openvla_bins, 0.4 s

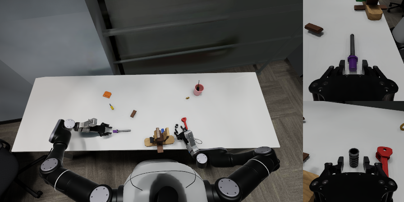R 186 191 1144, -40 -62 68, 90 -40 17, 36. L -280 198 1143, 86 19 46, 4 90 -44, 31. Camera 1159, -2 -43 -90

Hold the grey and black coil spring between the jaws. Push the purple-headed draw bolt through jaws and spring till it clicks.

128 128 128 128 128 128 137 128 128 128 129 128 128 125
